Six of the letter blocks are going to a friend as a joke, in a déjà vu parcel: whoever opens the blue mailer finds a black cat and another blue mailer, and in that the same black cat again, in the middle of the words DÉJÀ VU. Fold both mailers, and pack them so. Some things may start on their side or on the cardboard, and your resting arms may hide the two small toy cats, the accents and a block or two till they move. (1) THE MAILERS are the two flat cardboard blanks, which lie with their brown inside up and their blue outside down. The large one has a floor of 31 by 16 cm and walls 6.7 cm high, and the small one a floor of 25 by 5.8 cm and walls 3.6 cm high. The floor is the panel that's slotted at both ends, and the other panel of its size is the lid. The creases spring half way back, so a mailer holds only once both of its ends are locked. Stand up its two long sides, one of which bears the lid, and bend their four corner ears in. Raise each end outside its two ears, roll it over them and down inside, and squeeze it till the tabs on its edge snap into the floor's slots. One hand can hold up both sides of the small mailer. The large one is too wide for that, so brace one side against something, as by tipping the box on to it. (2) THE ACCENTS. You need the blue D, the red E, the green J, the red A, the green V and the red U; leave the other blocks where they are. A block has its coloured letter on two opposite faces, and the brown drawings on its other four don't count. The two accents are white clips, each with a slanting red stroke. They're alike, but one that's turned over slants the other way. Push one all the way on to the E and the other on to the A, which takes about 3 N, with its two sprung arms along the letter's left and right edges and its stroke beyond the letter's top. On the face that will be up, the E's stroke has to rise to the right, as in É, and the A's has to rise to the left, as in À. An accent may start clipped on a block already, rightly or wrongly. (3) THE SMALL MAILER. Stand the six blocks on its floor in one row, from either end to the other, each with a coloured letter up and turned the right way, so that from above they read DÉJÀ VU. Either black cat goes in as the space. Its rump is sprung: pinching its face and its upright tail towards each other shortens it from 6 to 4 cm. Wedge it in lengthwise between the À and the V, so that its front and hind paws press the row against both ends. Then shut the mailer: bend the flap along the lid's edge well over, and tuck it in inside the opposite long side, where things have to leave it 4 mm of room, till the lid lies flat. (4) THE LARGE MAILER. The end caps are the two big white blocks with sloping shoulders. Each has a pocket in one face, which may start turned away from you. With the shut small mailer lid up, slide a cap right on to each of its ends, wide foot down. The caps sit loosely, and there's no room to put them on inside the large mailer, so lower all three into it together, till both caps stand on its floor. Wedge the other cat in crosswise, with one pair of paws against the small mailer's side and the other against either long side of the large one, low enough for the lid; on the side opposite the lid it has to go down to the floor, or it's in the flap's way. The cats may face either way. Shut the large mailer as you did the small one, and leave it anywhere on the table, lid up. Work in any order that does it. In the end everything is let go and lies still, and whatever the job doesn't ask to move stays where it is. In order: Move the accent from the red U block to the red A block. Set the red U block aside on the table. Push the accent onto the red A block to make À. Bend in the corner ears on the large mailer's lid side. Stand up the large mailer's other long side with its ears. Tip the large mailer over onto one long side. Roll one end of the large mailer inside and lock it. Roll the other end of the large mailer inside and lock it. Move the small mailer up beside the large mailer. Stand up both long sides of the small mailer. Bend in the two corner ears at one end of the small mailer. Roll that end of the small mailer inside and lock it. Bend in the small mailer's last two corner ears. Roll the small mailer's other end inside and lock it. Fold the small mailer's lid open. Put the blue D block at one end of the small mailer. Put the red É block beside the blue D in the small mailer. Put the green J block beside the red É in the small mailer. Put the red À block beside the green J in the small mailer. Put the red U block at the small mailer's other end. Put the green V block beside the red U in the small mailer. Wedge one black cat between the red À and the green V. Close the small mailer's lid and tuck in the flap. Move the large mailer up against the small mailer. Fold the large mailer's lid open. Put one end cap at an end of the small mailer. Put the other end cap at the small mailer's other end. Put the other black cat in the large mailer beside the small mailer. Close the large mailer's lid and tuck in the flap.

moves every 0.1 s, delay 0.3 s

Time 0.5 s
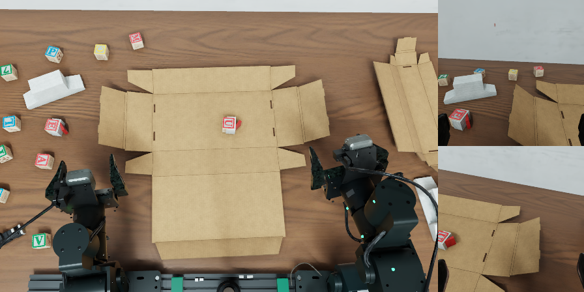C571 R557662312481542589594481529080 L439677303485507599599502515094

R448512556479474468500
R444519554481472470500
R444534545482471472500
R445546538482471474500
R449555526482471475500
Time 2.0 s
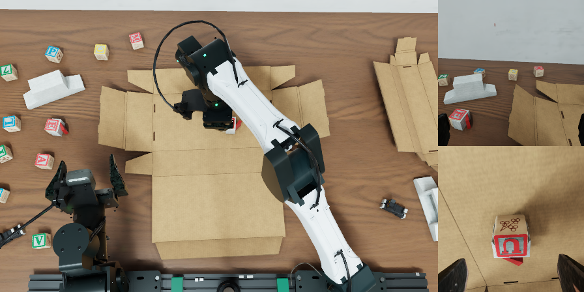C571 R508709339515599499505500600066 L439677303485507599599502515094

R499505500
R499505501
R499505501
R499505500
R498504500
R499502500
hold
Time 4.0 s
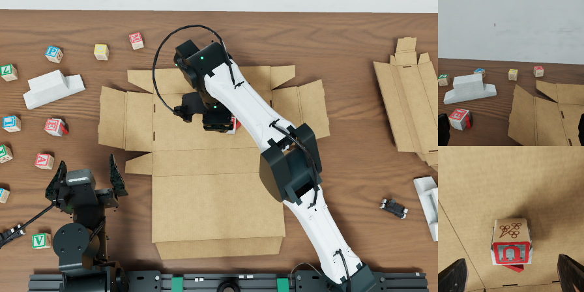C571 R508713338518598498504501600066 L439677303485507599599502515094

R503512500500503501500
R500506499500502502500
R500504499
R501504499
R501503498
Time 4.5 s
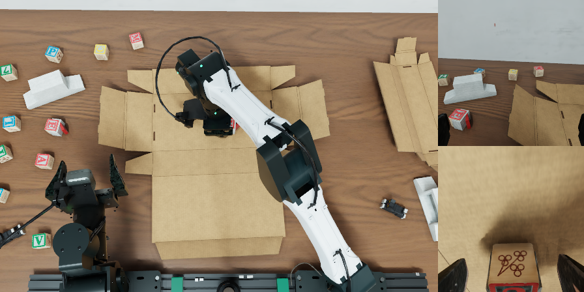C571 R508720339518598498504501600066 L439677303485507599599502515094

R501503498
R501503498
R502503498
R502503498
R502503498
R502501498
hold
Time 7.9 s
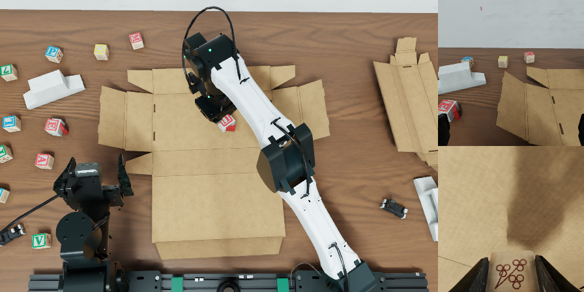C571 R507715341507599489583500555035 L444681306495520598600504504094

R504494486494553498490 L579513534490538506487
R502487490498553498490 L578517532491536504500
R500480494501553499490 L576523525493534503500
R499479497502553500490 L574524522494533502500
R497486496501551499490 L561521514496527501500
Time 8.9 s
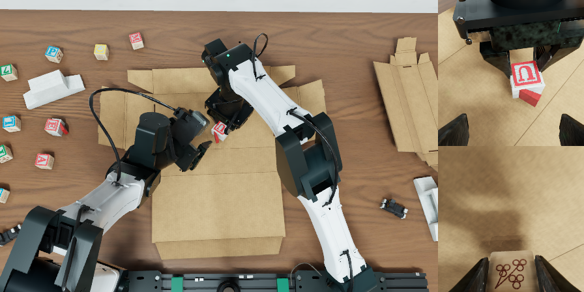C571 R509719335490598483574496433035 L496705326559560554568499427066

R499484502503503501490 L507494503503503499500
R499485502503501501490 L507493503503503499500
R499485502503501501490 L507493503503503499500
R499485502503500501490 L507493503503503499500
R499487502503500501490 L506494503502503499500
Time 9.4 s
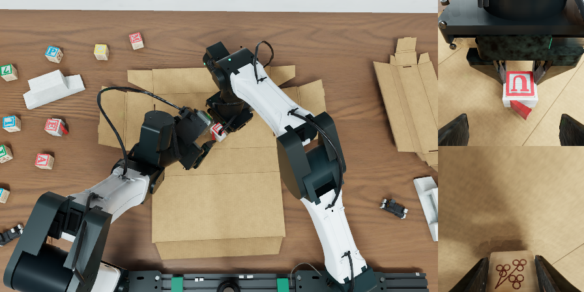C571 R509720335488598485567497426035 L497706327560559555568499426066

R500492501 L505495503
R501498499 L503496502
R501502499 L501498501
R501503499
R500502500
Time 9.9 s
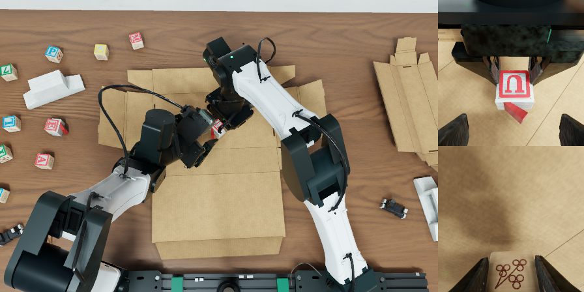C571 R508715336487598488566500425035 L499704327562557554566500425066

R500502500
R500502500
R500502500
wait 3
L500507499499498501500
L502514499499497501500
L505516503499497501500
L506517507500497501500
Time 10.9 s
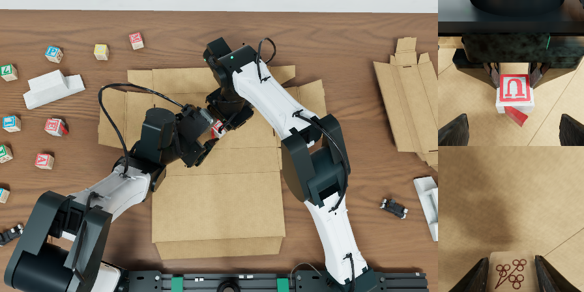C571 R508716336487598488566500425034 L499704328562557554565500424066

L506516510500497500500
L506512513502497500500
L504512508501497500500
L501515502499497501500
L500512501499497500500
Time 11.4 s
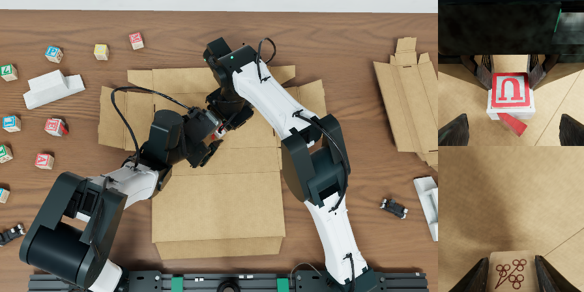C571 R508716336487598488566500425034 L502711330563557553565501424066

L500507502500497500500
L499503501500497500500
L499502501500497500500
L498501501500497500500
L498502501500497500500
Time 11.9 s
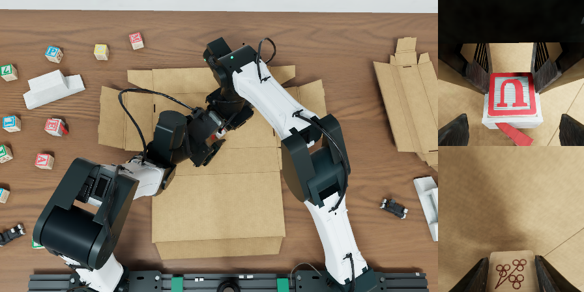C571 R508716336487598488566500425034 L504714330563557553564501424066

L498501501500497500500
L498503500
L498503499
L498503498
L499503498
L499503497
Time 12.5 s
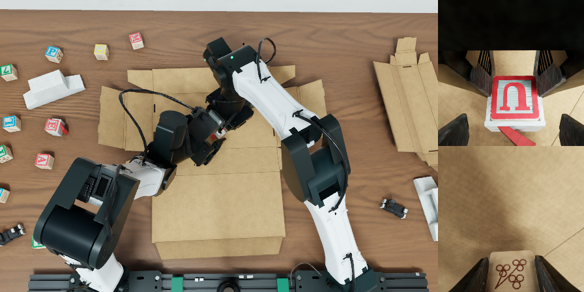C571 R508716336487598488566500425034 L503714331562556555566501425066

L499503497
L499503497
L499502498
hold
hold
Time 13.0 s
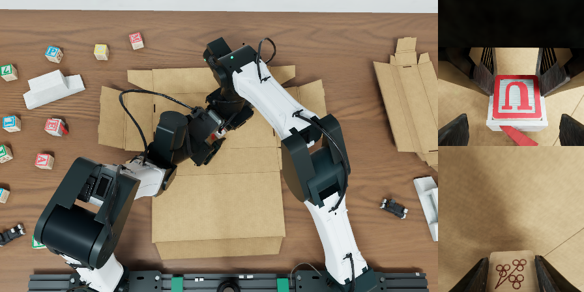C571 R508716336487598488566500425034 L503714331561556555567501425066

hold
hold
L500500500500500500463
L500500500500500500463
L500500500500500500483
L500500500500500500494
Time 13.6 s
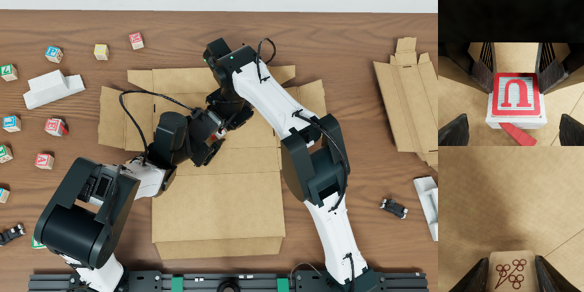C571 R508716336487598488566500425034 L503715331561557555567501425047

L500500500500500500494
L500500500500500500494
R500500500500500500514 L500500500500500500504
R500500500500500500509
R500500500500500500505
hold
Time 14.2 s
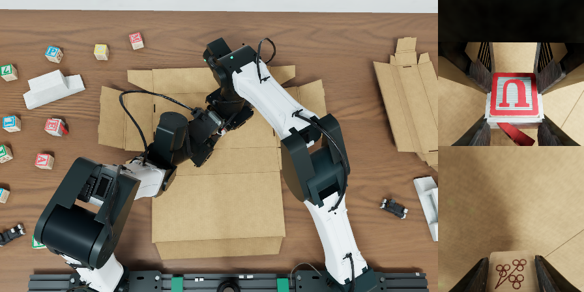C571 R508716336487598488566500425036 L503715331561557555566501425036

hold
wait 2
R496501501497499505500
R492503503493498511500
R494503503490499514500
R496503501489499516500
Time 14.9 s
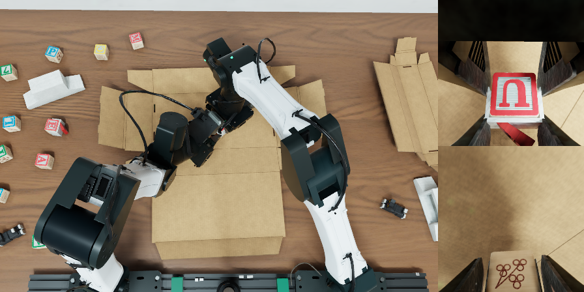C571 R508716336486598488566500425043 L503715331561557555566501425036

R498500501491499513500 L501499499
R498499500493499511500 L502499499
R500496497495499506500 L502499499
R502495494497500502500
R502495495
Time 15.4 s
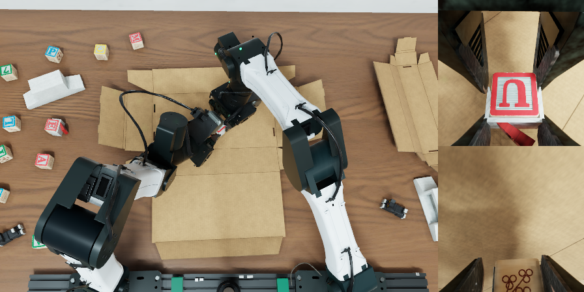C571 R508717338473593477566501425043 L503715331560557556567501426036

R502496496
R502496496499500501475
R502496496499500501475
R501496497499500501487
R501496497499500501489
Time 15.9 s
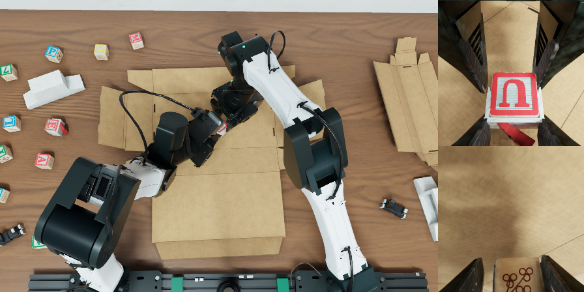C571 R508717337472592474566499425030 L503715331561557555567501426036

R500496498500500501489
R500496498500500501489
R500496498
R500495499 L500498502
R499495500 L499498502
R499495501 L499498502
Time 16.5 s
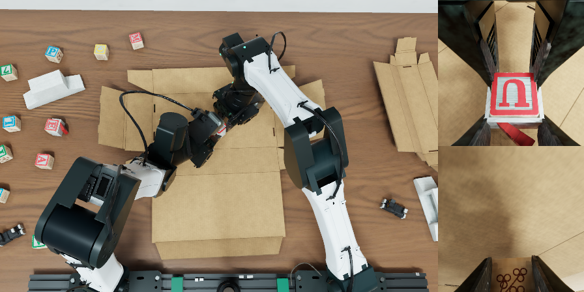C571 R509718336471592473566498425030 L503715330561557554566500425036

R498495501 L499498502
R498495502 L499498502
R498495501 L499499502
R498495501 L499499502
R498496501 L499499502
R498497500 L498499502
R498497500 L498500501
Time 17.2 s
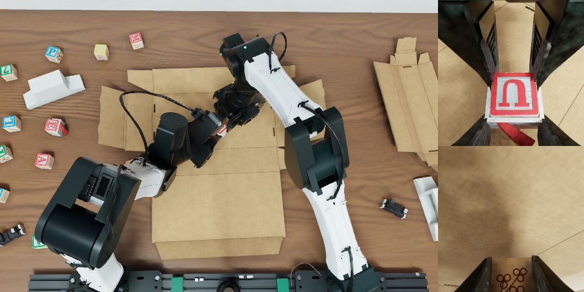C571 R509717336472592473566498425030 L504715330562557554566500425036

R499497501
R499497501
R499497501
R499497501
R499497501
R499498501
R499498501
hold
R498499501
R499499501
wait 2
R498499500
R498499500
hold
R502499504 L493500496
R504499506501500501490 L486500492500499501500
R506500507 L485501488
R511504507 L485505484
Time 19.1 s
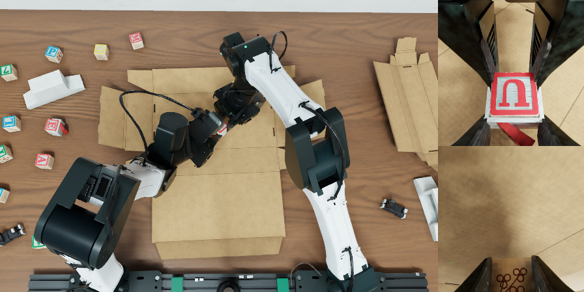C571 R509717336471592474566499425030 L503714331562556555566501425036

R516506511 L489508484497500500500
R521509513501501495490 L491511485496501500500
R524513514500501494490 L490515483494501500500
R527517514499502494490 L489517481493501500500
R525520513499503494490 L489519481493500501500
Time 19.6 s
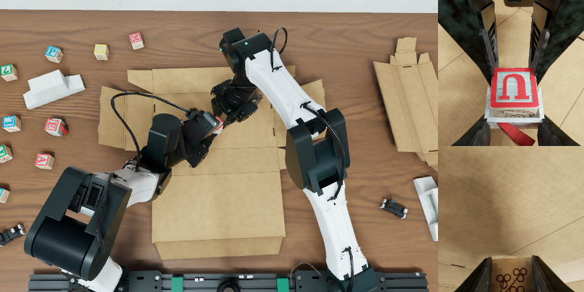C571 R506712337466590474568504426030 L500710331561553559567505426036

R524525511498503493490 L491520482492500501500
R524526509497503493490 L493519484493499500500
R520529505497502492490 L498508492496500499500
R514532499495501492490 L499504496
R512532497495500492490 L499503497
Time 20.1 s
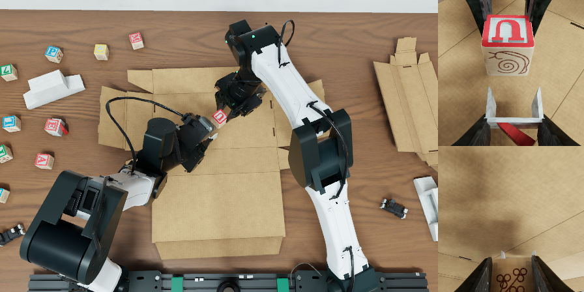C571 R509709340464591477567507426030 L498713327561556556566503425036

R511531496495500493490 L500503497
R509525497495500495490 L501503496
R506515497496501497490 L501503497
R504507499 L501502498
R502502500 L501501499
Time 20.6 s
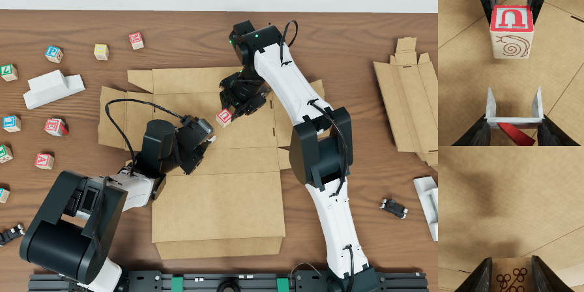C571 R512714341469592475566502425030 L497714326560557556567503426036

hold
hold
hold
hold
R499485501502500500490 L488494503498489499500
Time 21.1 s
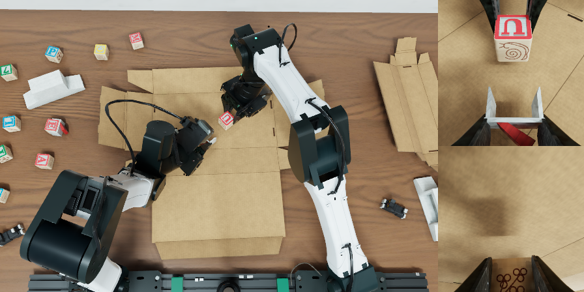C571 R513716341470592474566500425030 L497715326561557555566501425036

R498470504504499501490 L476489505495478499500
R512466492503496500490 L460473511492464497500
R524467483504493499490 L449457520493453496500
R545469469504489498490 L440453518493447496500
R557465468509485498490 L436456515493445497500
R563466467512483499490 L434457511495444498500
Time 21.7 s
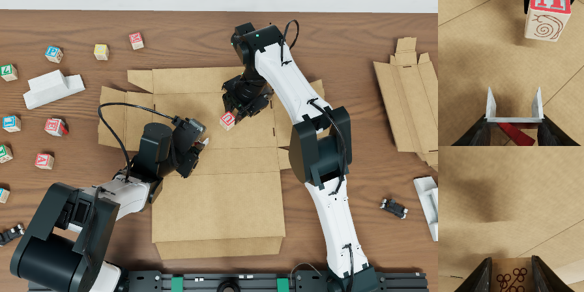C571 R515713338472591471567497426030 L491714324550564559580493440036

R566471466512481500490 L433458509497444499500
R567479464509480500490 L431461505499443501500
R568485463508478500490 L429463503501443502500
R568490462507478500490 L428470500503442505500
R568491462506478500490 L428476498504443508500
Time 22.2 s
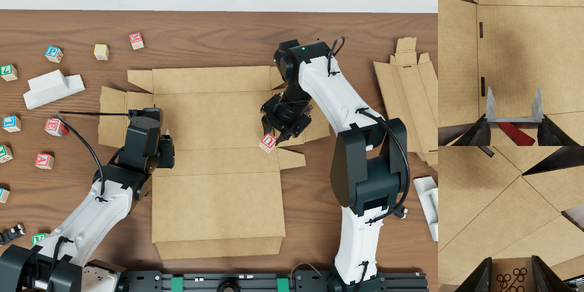C571 R543705319479593468577496437030 L466705322504579561599489509036

R568494461504477501490 L427479496507443512500
R568497461503477501490 L425482493508444515500
R563504462502477502490 L423480492512446519500
R558508464501478503490 L423478492514447522500
R541515472500484503490 L426478490515452525500
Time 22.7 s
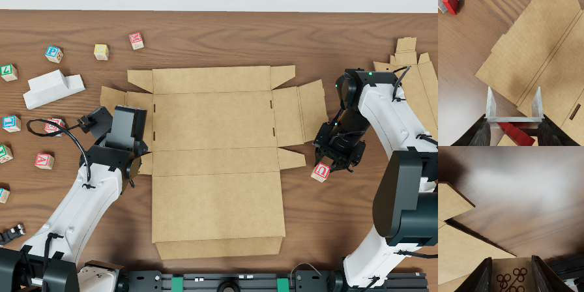C571 R571705301483592464588497452030 L440703319459582541571500570036

R527520480499489502490 L429478490515456527500
R510527489499494501490 L444486491511467524500
R501533493498497501490 L458494493507476519500
R498531496 L476508493502488513500
R498523499500498500490 L487517495500495508500
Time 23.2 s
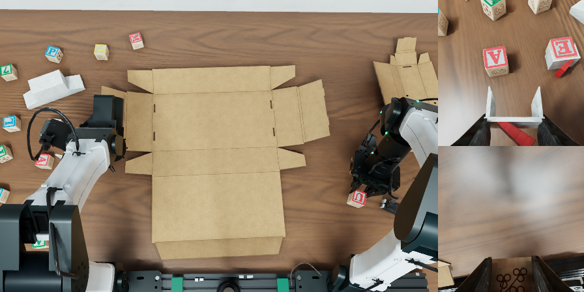C571 R587713290485591461593500464030 L413703315425565513518502598036

R501511507503499499490 L493515497500499507500
R503503512505499498490 L495511497499499506500
R503500511504499499490 L495501499500499506500
R502499509503499499490 L494495498500499506500
R502499508503499499490 L495493497499499506500
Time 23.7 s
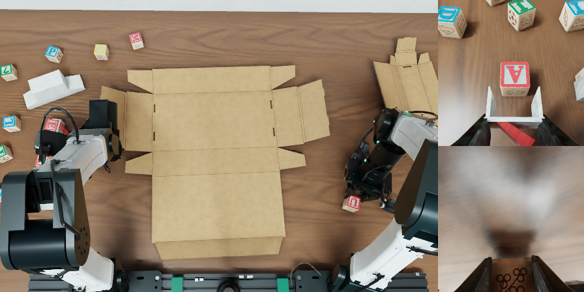C571 R587722290485591461593500464030 L409712314421561508509500600036

R502498508503499499490 L495493496499499506500
R501498508503499499490 L495493497499499506500
R501498507503499499490 L495493497499499506500
R501498507 L495493498499499505500
R501498506 L496495498499500504500
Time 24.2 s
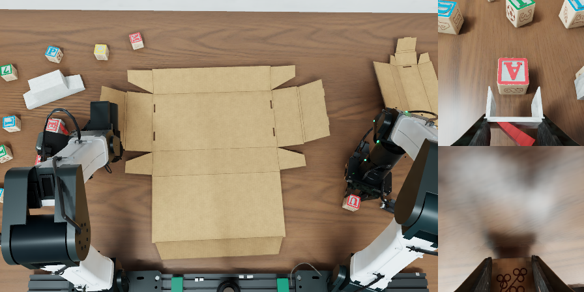C571 R588722290485591461593500464030 L409713314421561508509499600036

R501498505 L498497499
R500499503 L499498499
hold
hold
hold
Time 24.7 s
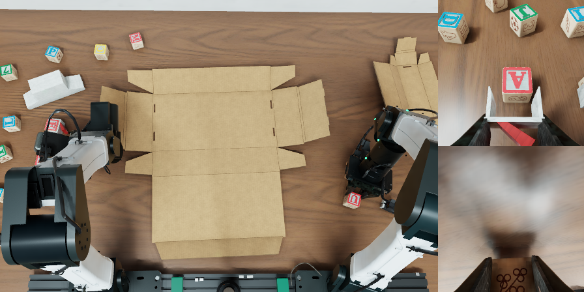C571 R588722292486592463593500464030 L408711313418557507508500600036

R500499500500500500515 L500508502500500500500
R500499500500500500515 L500515504500499500500
R504482508504500499510 L500522501498499499500
R508465516508501497500 L500525498497499499500
R503457517509500500526 L500521499
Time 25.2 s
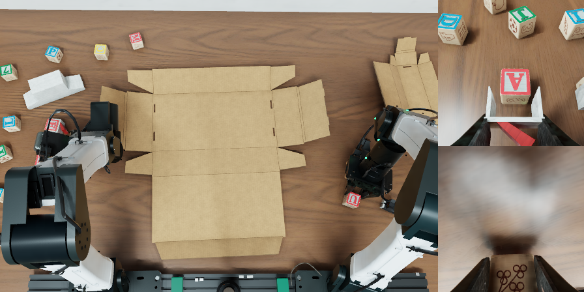C571 R588722292486592463593500464038 L407712314418557507508499600036

R496459513509499503526 L501520498
R476471514511497515513 L501514499500499499500
R458478521515495526500 L501508500
R443480530522493535500 L501505500
R435478533527491541500 L501504500
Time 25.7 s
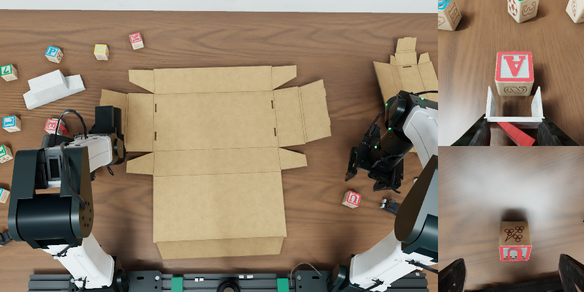C571 R588709297486595472594504466068 L407720314418557506508502600036

R437479535529491541500 L501504500
R441481533528492540500 L501504500
R456489523521494529500 L501504500
R470494516515496519500 L501502501
R481497506507498512500
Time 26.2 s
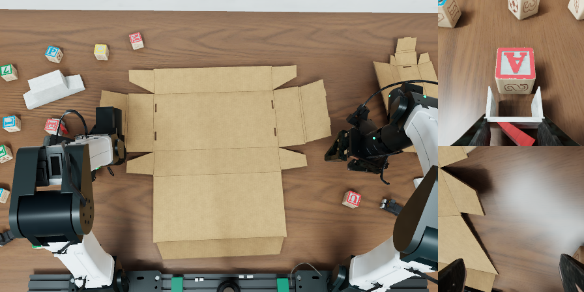C571 R571704311451587500586548485069 L407720314418557505508502600036

R486498499502499509500
R488499496500499507500
R490500495500499506500
R491501495499500505500
R491501495499500505500
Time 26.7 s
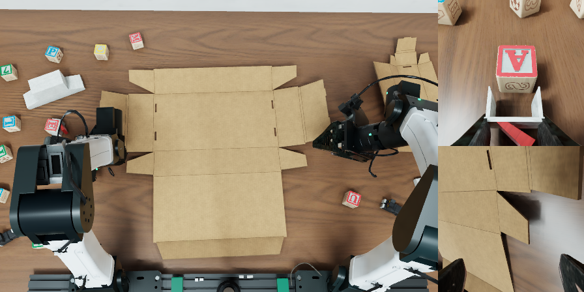C571 R566702317441580509580560495069 L407721314418557505507501600036

R493500497499500504500
R495499498
R498499499
hold
hold
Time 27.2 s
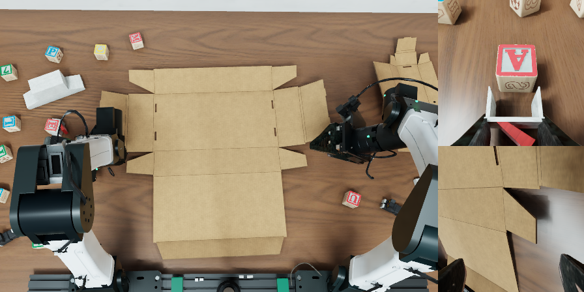C571 R564702316438578509578563495069 L407721314418557505507501600036

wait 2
L498497502501502500500
L496495503
L493495501
L490494499499502501500
L489494499
